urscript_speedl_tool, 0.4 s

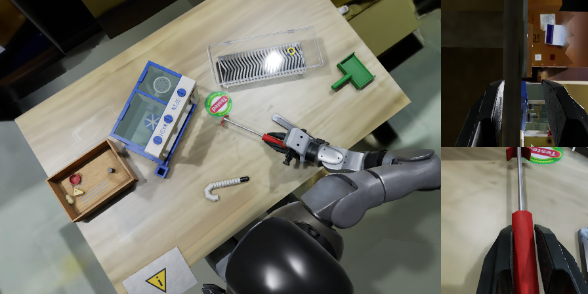R 129 814 151, -82 43 38, 41 -2 91, 17. L -36 835 -230, -89 1 46, -1 -100 0, 31. Camera 835, 0 99 16, 100 0 0

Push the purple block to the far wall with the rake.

speedl(in_tool([-0.001, -0.002, 0.000, 0.00, 0.00, 0.00]), a=5) # right
rq_move(255) # right
speedl(in_tool([0.000, 0.000, 0.000, 0.00, 0.00, 0.00]), a=5) # left
rq_move(155) # left
